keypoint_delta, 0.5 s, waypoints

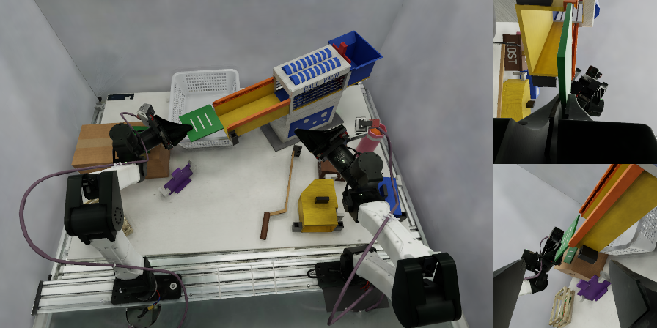R 152 649 477, -56 -17 81, 33 85 40, 83. L -186 706 546, 81 -4 58, -5 -100 -1, 5. Camera 932, -1 86 51, 100 1 0

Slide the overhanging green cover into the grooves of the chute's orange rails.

R500500500499496498502504502 L513498504502505498501495498
